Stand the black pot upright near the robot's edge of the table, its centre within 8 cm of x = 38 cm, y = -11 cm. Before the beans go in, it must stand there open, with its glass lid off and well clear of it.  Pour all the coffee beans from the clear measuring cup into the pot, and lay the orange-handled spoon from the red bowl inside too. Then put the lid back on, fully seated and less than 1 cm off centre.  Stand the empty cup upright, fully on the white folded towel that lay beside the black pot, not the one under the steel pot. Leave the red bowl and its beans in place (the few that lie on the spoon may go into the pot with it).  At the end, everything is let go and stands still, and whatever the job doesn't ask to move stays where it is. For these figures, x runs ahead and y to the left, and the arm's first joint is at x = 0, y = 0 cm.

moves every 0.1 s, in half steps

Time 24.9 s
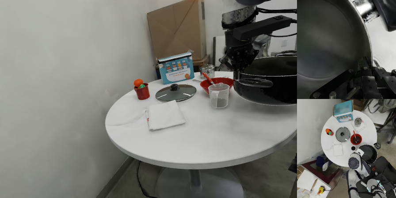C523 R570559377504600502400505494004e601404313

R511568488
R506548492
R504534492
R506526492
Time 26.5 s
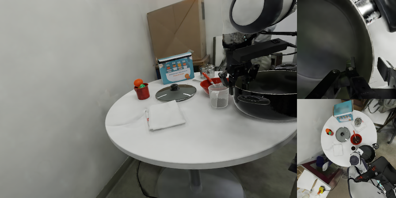C523 R570572377505600501400505494041e594411323

R506500487
R504498492
R503498495
R501496497
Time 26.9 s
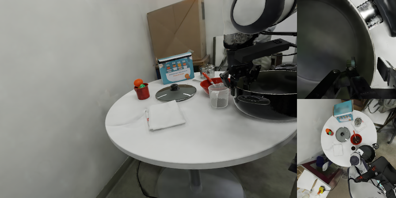C523 R571572376505600500400505493040e594411323

hold
hold
hold
hold
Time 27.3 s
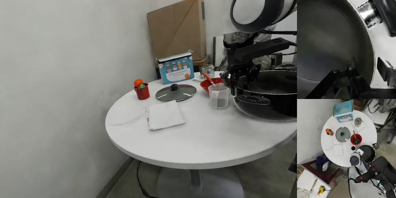C523 R571572376505600499400505493040e595411323

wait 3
R500488500
R500474500
R498442501502502499500
R496414501
R484412501511514501500
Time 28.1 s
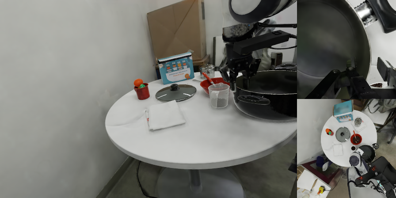C523 R570565376504600499400504494040e598408318

R472420499516526499500
R454450496523542499500
R441478494527552498500
R432500497532558496500
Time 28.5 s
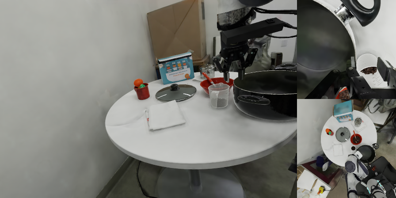C523 R564556376506599508401505514040e599403310

R426510505535562497500
R420516512539562496500
R416520521538564494500
R425520529535554493500
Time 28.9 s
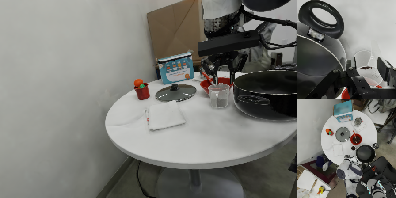C523 R554557373513597519410503544040e592404307

R439520533530544490500
R463516535523528493500
R480510534517516494500
R492506532513508496500
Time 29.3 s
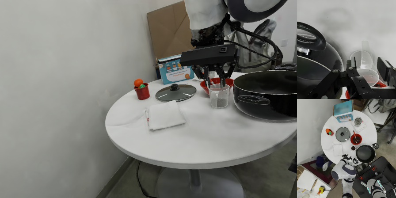C523 R548558374518595524418501557040e584407305

R495504529511504496500
R494502525509502497500
R492502521509500497500
R491504518507500496500
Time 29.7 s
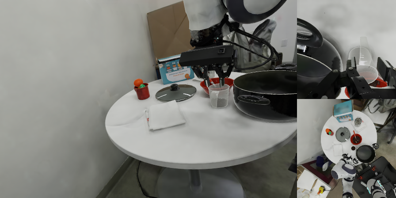C523 R548558376519595526418500557040e583408305

R493504511
R496504506
hold
hold
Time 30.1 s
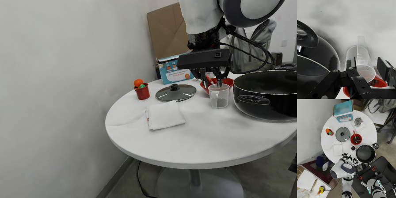C523 R547559378520594528418501557040e581409305

hold
R502498499
R501498497
R501498497
R501498497
R501498497
R501498497
R501498497
R502504499
R503510501
R504528507499502503500
R509546514
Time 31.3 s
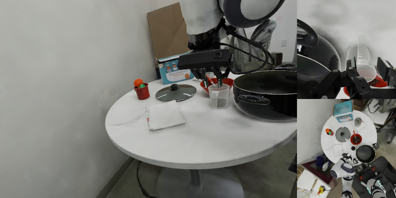C523 R548560378521594528418501558040e580410305

R509566520
R504580524499502503500
R497580524
R491576524499502504500
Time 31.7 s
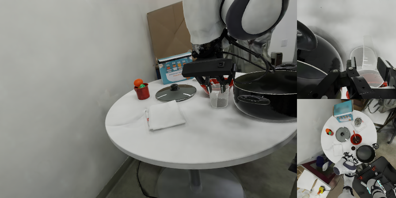C523 R552567381523594527419502559040e575414309

R488564521
R489554516500502506500
R487542513500502506500
R488534508500502506500
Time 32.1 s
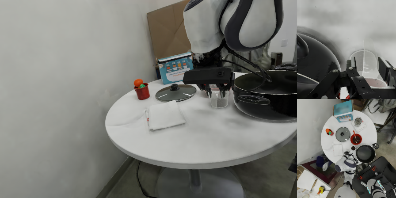C523 R552573383523593528419503559040e570419311

R485526505500502506500
R486522502500502506500
R486520502500502506500
R486518502500502506500
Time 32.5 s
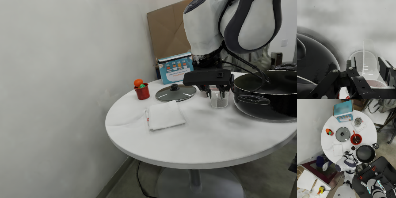C523 R552574383523593528419503559040e569420311

R485518501500502506461
R485518501498502507461
R490516501500502506464
R494512502499500504474
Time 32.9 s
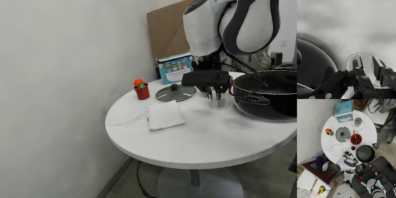C523 R550575383521594528420501560022e569420312

R499500503499500503478
R501492502498498501479
R500466500500498500479
R502438499
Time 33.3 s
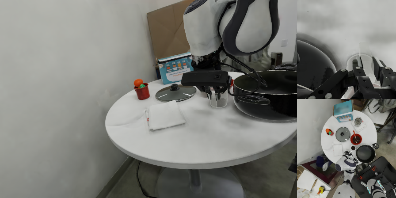C523 R550574383520594528420500560022e569420312

R501424497
R505412496
R511426490
R517444482496496495490
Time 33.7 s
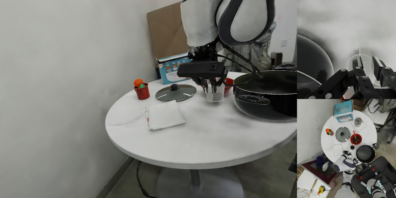C523 R548567386518594529421497561022e573416311

R520462479496496493490
R522472478496496493490
R521476480496496493490
R520476483496496495490
